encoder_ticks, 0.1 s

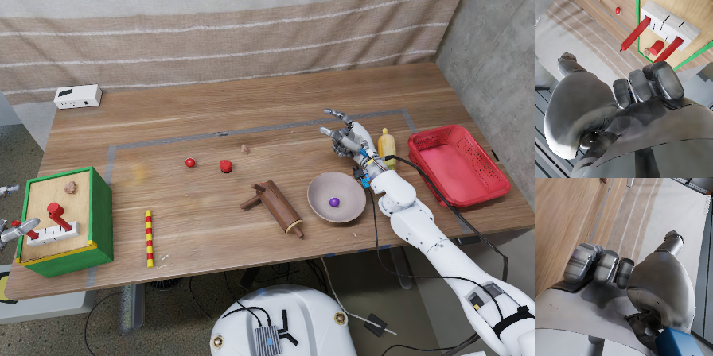R joints -49 -31 -21 -78 35 15 2, 651 -177 164, 42 91 6, -86 37 35, 95, tips -63 -111 233, -62 -224 231, -20 -142 134, 1 -143 131, 21 -149 124. L joints 107 55 -39 -92 -42 -23 -17, 440 498 277, 46 -81 -36, 83 53 -15, 95, tips -77 114 218, -82 227 215, -32 149 122, -11 150 120, 9 157 113. Camera 68 86 850, 53 -10 -84, -18 -98 0
1491,1698,1813,1163,2452,2218,2066,95,-63,-111,233,-62,-224,231,-20,-142,134,1,-143,131,21,-149,124,3268,2670,1605,997,1572,1789,1851,95,-77,114,218,-82,227,215,-32,149,122,-11,150,120,9,157,113

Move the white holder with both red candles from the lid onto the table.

1491,1698,1813,1163,2452,2218,2066,95,-63,-111,233,-62,-224,231,-20,-142,134,1,-143,131,21,-149,124,3231,2682,1615,1091,1586,1745,1808,95,-77,114,218,-82,227,215,-32,149,122,-11,150,120,9,157,113
